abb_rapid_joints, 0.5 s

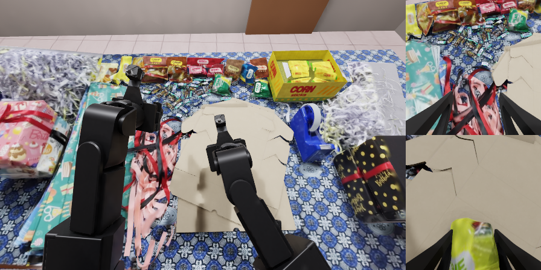R joints 4 -4 31 -105 19 -16 74, 454 -41 59, 55 -2 -83, 18 -97 14, 50. L joints 4 -5 -5 118 9 -4 -76, 522 167 167, 69 -15 -70, -21 -98 0, 59. Torso joints 32. Base. Camera 220 24 557, 50 0 -87, 0 -100 0
T_ROB_R: MoveAbsJ [4.0,-4.0,31.1,-105.4,18.6,-16.3,74.4], vmax, fine, tool0;
T_ROB_R: g_MoveTo 49.8;
T_ROB_L: MoveAbsJ [3.9,-5.2,-4.5,118.1,9.1,-3.9,-76.3], vmax, fine, tool0;
T_ROB_L: g_MoveTo 59.0;
Set_torso [31.7];
Set_base [0.0,0.0,0.0];

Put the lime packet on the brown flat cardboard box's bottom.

T_ROB_R: MoveAbsJ [5.5,-2.6,33.6,-105.2,18.7,-19.6,72.3], vmax, fine, tool0;
T_ROB_R: g_MoveTo 44.8;
T_ROB_L: g_MoveTo 59.5;
Set_base [-0.1,0.0,0.0];
